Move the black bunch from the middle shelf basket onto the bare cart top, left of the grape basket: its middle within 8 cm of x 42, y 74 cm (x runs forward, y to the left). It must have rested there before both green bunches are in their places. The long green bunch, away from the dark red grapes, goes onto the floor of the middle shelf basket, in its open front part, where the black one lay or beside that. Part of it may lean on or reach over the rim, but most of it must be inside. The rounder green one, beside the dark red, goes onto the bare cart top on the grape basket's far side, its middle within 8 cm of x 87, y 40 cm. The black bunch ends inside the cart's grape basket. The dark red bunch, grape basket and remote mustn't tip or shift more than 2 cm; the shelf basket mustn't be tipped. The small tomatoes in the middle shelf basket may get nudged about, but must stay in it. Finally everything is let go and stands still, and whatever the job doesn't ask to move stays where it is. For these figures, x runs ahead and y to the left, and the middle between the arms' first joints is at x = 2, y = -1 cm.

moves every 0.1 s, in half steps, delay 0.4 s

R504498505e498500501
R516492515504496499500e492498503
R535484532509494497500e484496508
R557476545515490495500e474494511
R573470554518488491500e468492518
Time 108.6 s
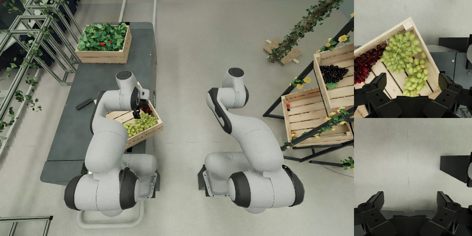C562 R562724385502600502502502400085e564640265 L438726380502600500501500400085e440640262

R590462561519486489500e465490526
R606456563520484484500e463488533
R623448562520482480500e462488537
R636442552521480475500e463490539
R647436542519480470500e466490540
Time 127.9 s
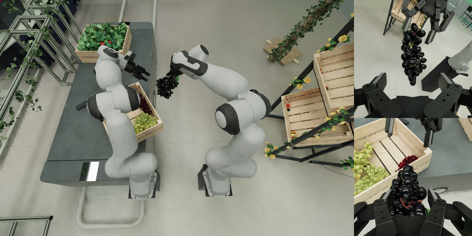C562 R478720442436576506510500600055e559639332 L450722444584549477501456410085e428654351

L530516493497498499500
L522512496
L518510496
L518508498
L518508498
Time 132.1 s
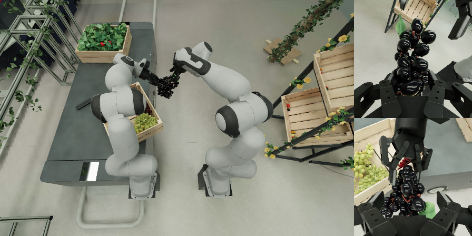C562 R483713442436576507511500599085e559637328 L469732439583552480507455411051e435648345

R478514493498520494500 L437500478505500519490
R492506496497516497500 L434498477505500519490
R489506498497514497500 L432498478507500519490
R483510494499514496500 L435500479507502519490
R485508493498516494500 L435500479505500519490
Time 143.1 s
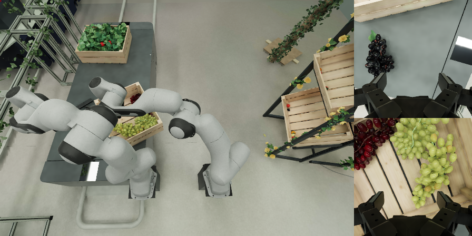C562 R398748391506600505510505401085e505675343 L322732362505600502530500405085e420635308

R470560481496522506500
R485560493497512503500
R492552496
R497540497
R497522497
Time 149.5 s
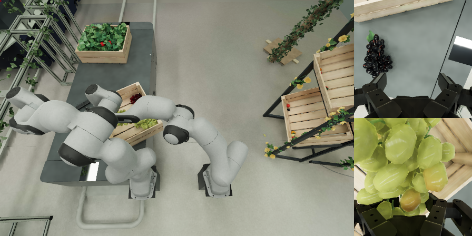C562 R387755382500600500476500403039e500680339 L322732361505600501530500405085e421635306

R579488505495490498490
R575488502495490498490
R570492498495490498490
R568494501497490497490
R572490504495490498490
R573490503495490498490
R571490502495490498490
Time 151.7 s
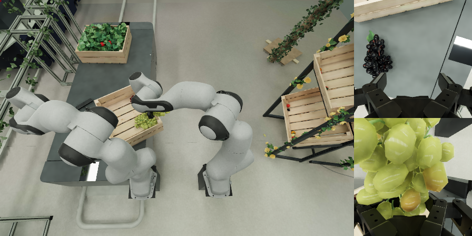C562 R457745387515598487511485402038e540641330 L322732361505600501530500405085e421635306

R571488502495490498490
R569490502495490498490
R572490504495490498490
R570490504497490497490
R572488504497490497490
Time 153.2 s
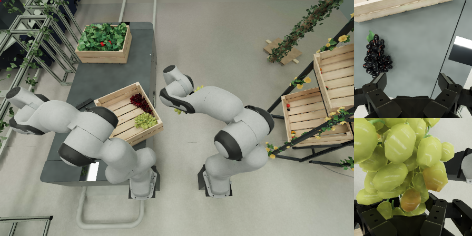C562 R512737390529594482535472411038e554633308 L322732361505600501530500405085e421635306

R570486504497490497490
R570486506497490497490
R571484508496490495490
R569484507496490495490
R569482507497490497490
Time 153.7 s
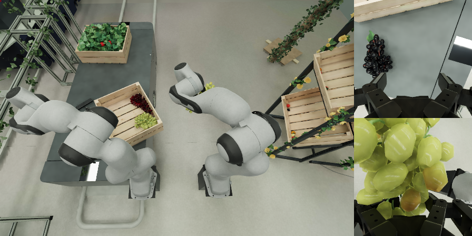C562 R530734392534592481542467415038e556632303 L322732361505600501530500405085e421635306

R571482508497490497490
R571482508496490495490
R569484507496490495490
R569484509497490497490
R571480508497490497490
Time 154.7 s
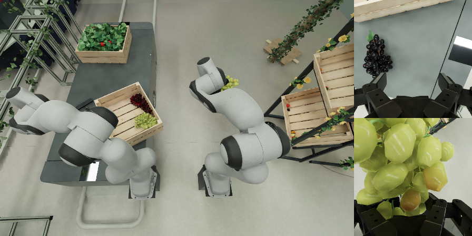C562 R566725396543588482554458427038e559632296 L322732361505600501530500405085e421635306

R566478512497490497490
R566480512497490497490
R568478511496490495490
R568478511496490495490
R567476514496490495490
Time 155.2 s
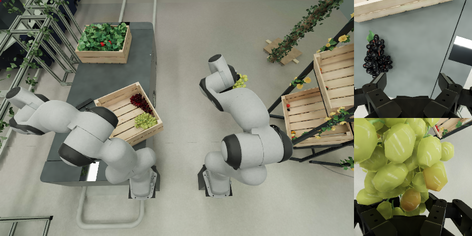C562 R583721399547586482559454434038e560632295 L322732361505600501530500405085e421635306

R568478516497490497490
R568478516497490497490 L526504512497488497500
R567478514497490497490 L552508521493476492500
R567478514494490496490 L568510528490472489500
R568478516496490495490 L562510524490472489500
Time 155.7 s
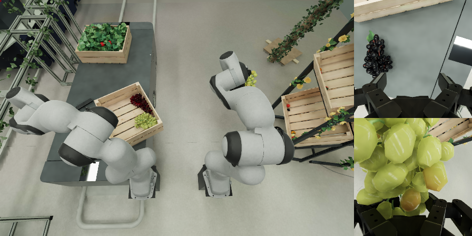C562 R601715402552584484563450441038e561632295 L322732361505600501530500405085e421635306

R569478515497490497490 L559510521491472488494
R569478513497490497490 L565510525492472490494
R568476511497492497490 L565508527492472490494
R566478516496490495490 L565510525491472488500
R568478516496490495490 L562510524491472488500
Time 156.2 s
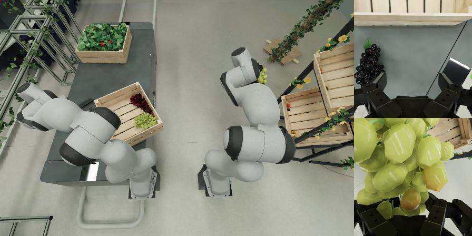C562 R618710405556582485566445449038e563632298 L335734366513599496550490414084e423634306

R569478513496490495490 L561510527491472488500
R569478513495490498490 L563510528492472490500
R567476514497490497490 L563510528491472488500
R568476516497490497490 L565510525491472488494
R569478513496490495490 L563510526491472488494
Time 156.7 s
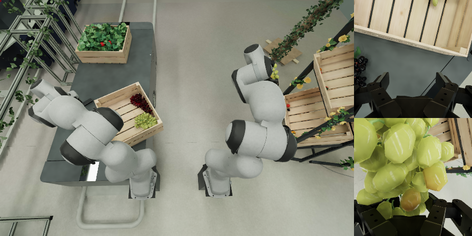C562 R635704408560579488568442456038e565632302 L352737373524597493569478431077e424634306

R569478513496492495490 L563510526492472490494
R569478515496490495490 L563510526494472489500
R568476516497490497490 L565508527494472489500
R569476513497490497490 L563510528491470488500
R569478513495490498490 L563512528491470488500
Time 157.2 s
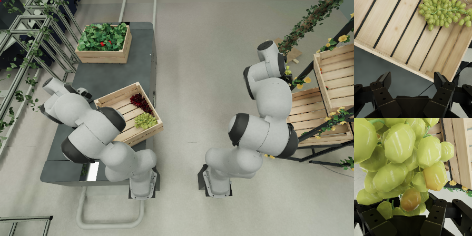C562 R653699411563577490570438465038e568632307 L368740380535593493582466453070e425634307

R567478514496490495490 L562512529492472490500
R568478516496492495490 L561514527492474490492
R567476514496490495490 L563516526492474490492
R569476513495490498490 L558526524494474489494
R569478513497490497490 L555534522495476491500
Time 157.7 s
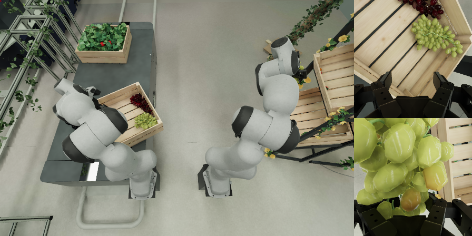C562 R670693414566575493571435473038e572634313 L385743386546589497587455479069e427634307

R569478515497490497490 L547546519495482493500
R568478516497490497490 L540552517496486495500
R567478514497492497490 L530562512499490496500
R567476514497492497490 L524564508
R569480513497492497490 L517566506
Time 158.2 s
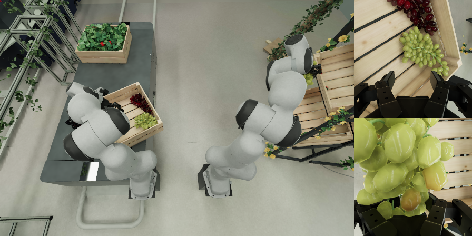C562 R687687417569572496570431482038e578636320 L400749392553585503585447502060e428634308

R570480511497492499490 L515566505
R570482506497492499490 L512568504
R570482504497492499490 L514568503
R571484502 L508540505
R571486502499496498490 L504510505
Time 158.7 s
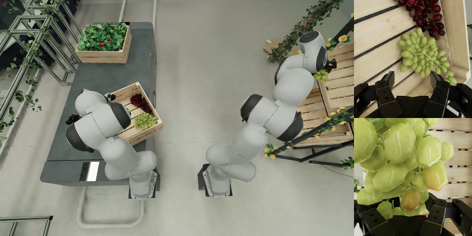C562 R705682419571570499570429490038e585640328 L407765393555584504583445507060e427635316

R565488498 L498492505
R554492495 L500496500
R541492496
R522494501
R518496502
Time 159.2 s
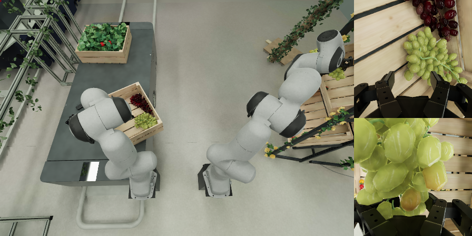C562 R723679419572569501569428494038e593646334 L409775394554584505583445507060e426638324

R519496499
R525496497
R520498497
R515498501
R515496499
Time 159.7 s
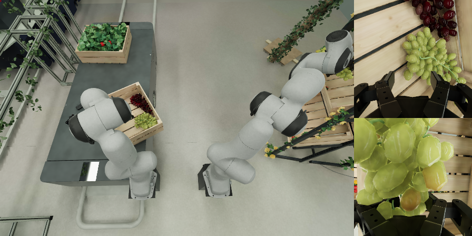C562 R731678418572569501569428494038e598650337 L409775394555584505583445507060e426638324

R516496498
R515496499
R507498502
hold
hold
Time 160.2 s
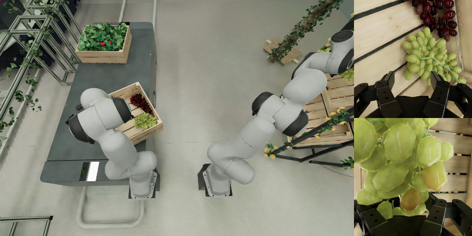C562 R736677417572569501569428494038e602652338 L409775394555584505583445507060e426638324

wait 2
R520516497506508498490 L510518509500506500500
R541534496512516493490 L521538516501512497500
R554550495512516491490 L529552521501510497500
R548550497508512493490 L528550519502506499500
R538544494505508496490 L525538510
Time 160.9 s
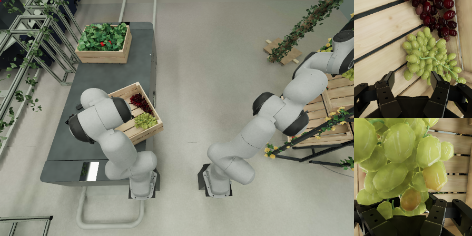C562 R737677417572569501569428493038e603654339 L409775394555584504583445507060e426638325

R537544495503504497490 L527534503
R539552496 L520532501
R539554496 L517526500
R535550498 L510512503
R533548497 L503502503
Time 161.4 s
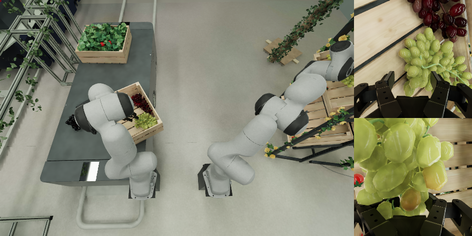C562 R748690415575566498565426480038e609661343 L416786397556583500583444501060e425643335

R525536499 L501498502500500500460
R519524499 L501498502500500500460
R513516502 L500500500500500500460
R513518500 L500500500500498500460
R511514500 L499500498500498500462
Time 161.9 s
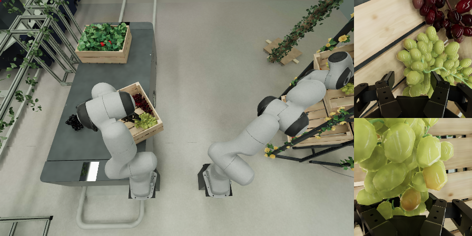C562 R757704414575566498564426480037e615668344 L418791397556583501583444500058e426644338

R505504502 L497502499500500500472
R499496503 L497504499500500500474
L497502499500500500475
L499502498500500500475
L499502498500500500475
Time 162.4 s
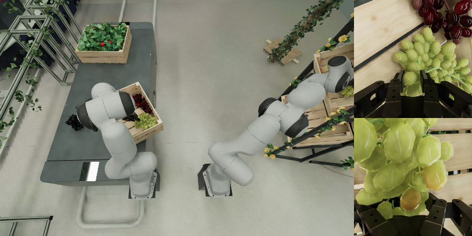C562 R760709413575566498564426480037e618672345 L419790397556583501583444501026e426644338

L496482499
L492460501
L490440502
L494434500
L497434499
L497428499
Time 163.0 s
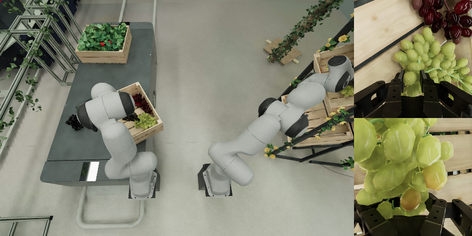C562 R760708414575566498564426480037e618672345 L418789397556583501583444501024e426644336

L499430498
L497432497
L499436498
L498436501
L499458498
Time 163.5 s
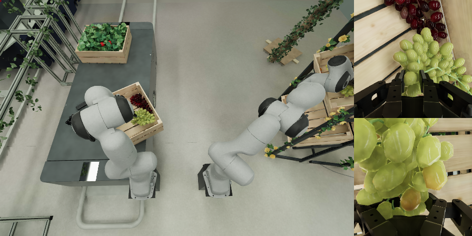C562 R760708414575566499564426480037e618672345 L416772398556583501583444501023e427638325

L499470496
L501472497
L500464500
L500468500
L499478498
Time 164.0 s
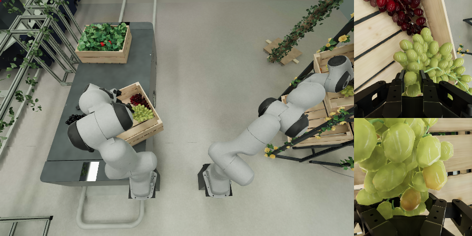C562 R760708414576566499564426480037e618672345 L415759398556583501583444501023e429635315

L502480499
L501478497
L501478497
L499480498
L502484499
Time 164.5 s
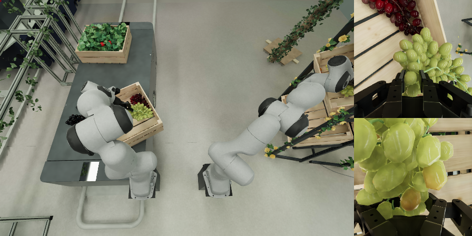C562 R760708414576566499564426480037e618672345 L415754398556583501583444501022e430634312

L502490499
L501494497
L501494497
L501494497
L502494499
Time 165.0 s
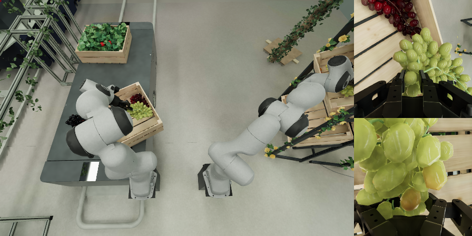C562 R760708414576566499564426480037e618672345 L415750398556583501583444501022e430634310

L502496499
hold
hold
hold
hold
R500500500500500500540 L491500527500492500490
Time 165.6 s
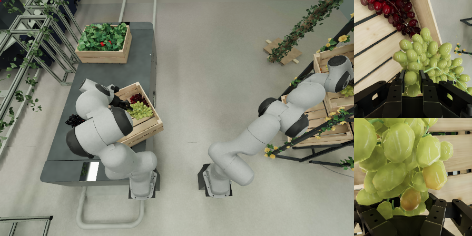C562 R760708414576566499564426480037e618672345 L415750398556583501583444501022e430634310

R500500500500500500540 L482498556502482499490
R500500500500500500540 L477500577504478499490
R500500500500500500539 L482504573501478497490
R500500500500500500531 L483502570501478497490
R500504500500500500522 L481498571503480497490
R485492501500500500514 L479500571504478499490
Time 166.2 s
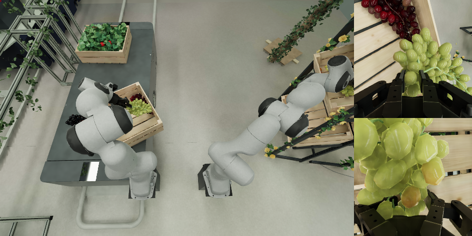C562 R760708414576566499564426480050e618672345 L412749405556583506582444508022e429634313

R469472503500500500506 L478502574502478499490
R458458501 L481502571501478497490
R455450499 L481500571501480497490
R458452501 L479500571504478499490
R458450502 L481500571502478499490
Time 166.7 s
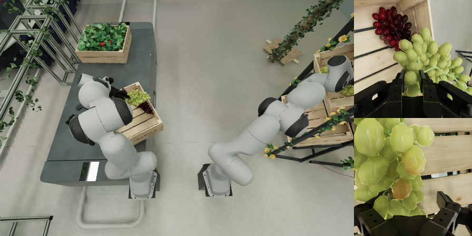C562 R759707414576565499564426480085e617670345 L407749422555582519578442523022e427637323

R452448503 L481502571501478497490
R452448503 L479502571501478497490
R452450503 L479502571503480497490
R448454504 L481502571504480499490
R444458505 L479502571504478499490
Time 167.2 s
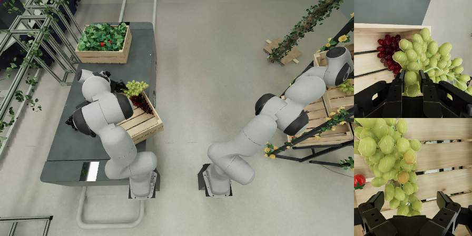C562 R748694415576565499564426480085e608659342 L401748440551581530571441538022e426641332

R441462507 L479500571502478499490
R438470506 L481500571501478497490
R434478507 L478500574501478497490
R433484508 L479502570504478499490
R431484508 L479504570502478499490
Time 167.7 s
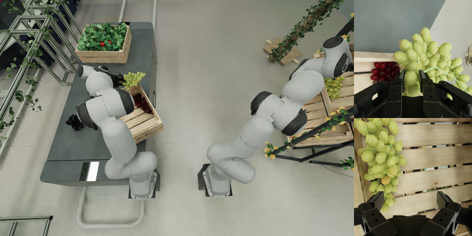C562 R734682417576566499564426480085e599651338 L396748457545579541562439550022e424647341

R433486508 L479504571501478497490
R433488508 L479502571501480497490
R461492504 L479518570504480499490
R489496500 L481532564504480499490
R508498497 L485540557502482499490
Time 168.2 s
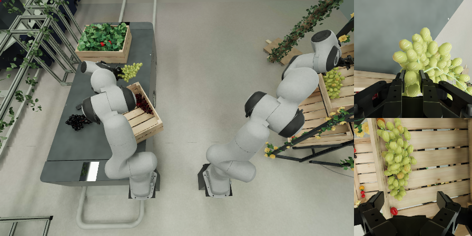C562 R717677420575566499564426480085e590644333 L390748474537578550549438560022e424653350

R504498501 L488550543502488499490
R501494502 L491558529502492499490
R501494502 L494566519502494499490
L497566514
L498562507
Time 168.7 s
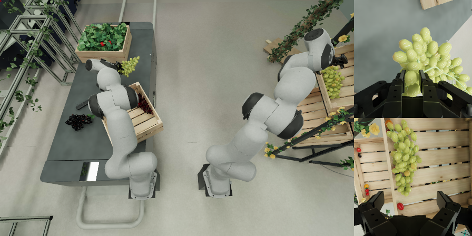C562 R710677420575566499564426479085e586641330 L385754490529577557538436567022e423664360

L497568503
L497572503
L500570506
L499568504
L497556503
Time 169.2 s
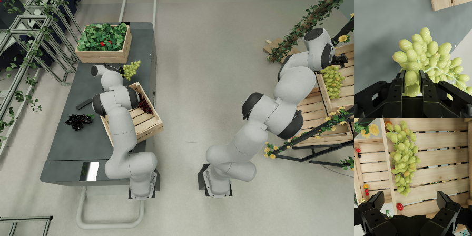C562 R710676420576565499564426480085e586641330 L384771492527577558536436568022e421673365

L497546503
L499534504
L501534504
L499522504
L499508503
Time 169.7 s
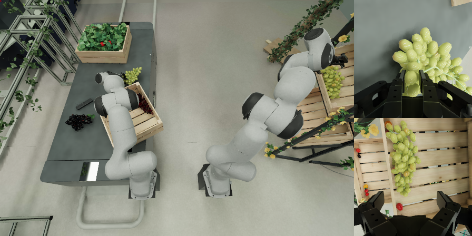C562 R710676420576565499564426480085e586641330 L384788492527577558536436568022e418682370

L500504500500500500538
L500504500500500500538
L500504500500500500538
L500504500500500500529
L500504500500500500520
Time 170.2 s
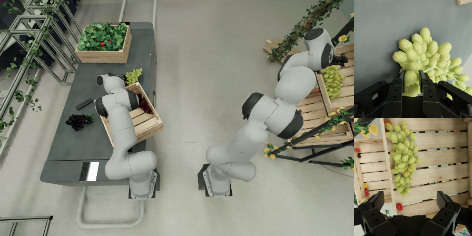C562 R710676420576565499564426480085e586641330 L384792493527577558536436568022e417686371

L500502500500500500511
hold
hold
hold
hold
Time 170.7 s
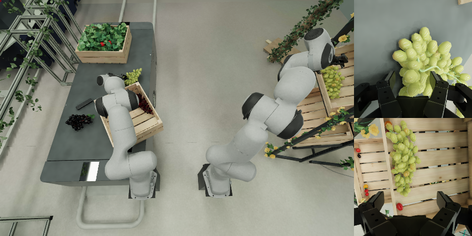C562 R710676420576565499564426480085e586641330 L384793493527577558536436568059e417686371

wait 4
L494484489
L491466480
L490452472
L492454471
L493460475
L494458477
L496442482
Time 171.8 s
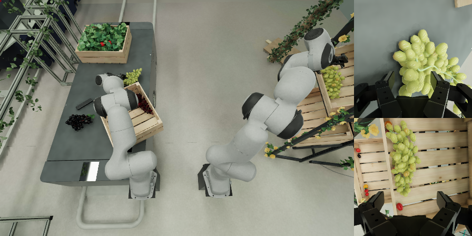C562 R710676420576565499564426480085e586641330 L383788491527576559536435568060e417683369

L496432484
L500442487
L499446485
L499442485
L498442488
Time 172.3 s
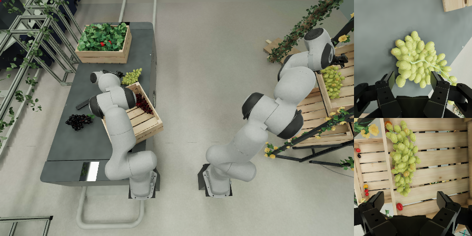C562 R710676420576565499564426480085e586641330 L380775486527576559536435567060e418672364

L495442481497498499500
L489448474496496499500
L490458478
L481474466493494498500
L470496452489490498500
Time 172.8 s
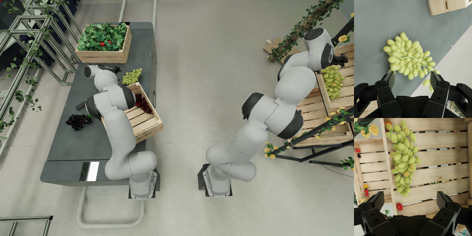C562 R710676420576565499564426480085e586641330 L379759484527576559536435567060e419663358

L459496440487488500500
L462490442489488500500
L464498443487488500505
L464504443487488498505
L462500443489486498505
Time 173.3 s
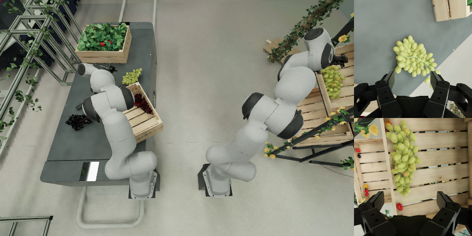C562 R710676420576565499564426480085e586641330 L373753476524580556531439573060e420657353

L462498442489486498500
L464502441487488500500
L465500445487488500500
L463500445489488500500
L462500443489488498500
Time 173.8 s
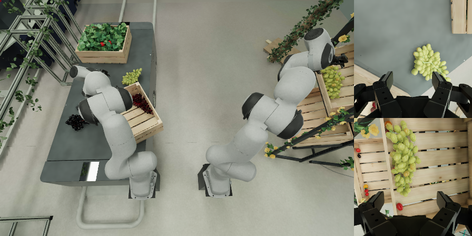C562 R710676420576565499564426480085e586641330 L362752462518585550522447582066e420653348

L462500442489488498505
L462498443487488498505
L464498443487486500505
L464500443489486500500
L464500443489488500500
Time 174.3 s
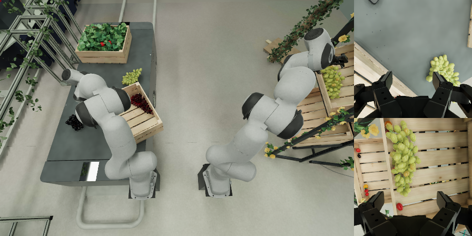C562 R710676420576565499564426480085e586641330 L351753447513590543512456589067e419650344

L462502443489488498500
L463498445489488498500
L463498445489488498500
L462498443487486498500
L462500443487486498500
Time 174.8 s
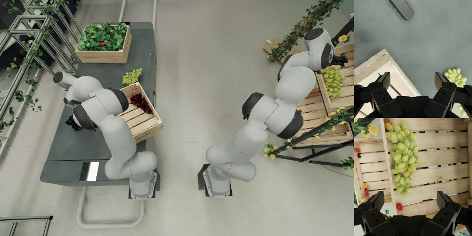C562 R710676420576565499564426480085e586641330 L341753433508594534502466594073e418648341

L461500446489488500506
L461502446489488500506
L460502444489488498505
L461500446489488498500
L459498447489486500500
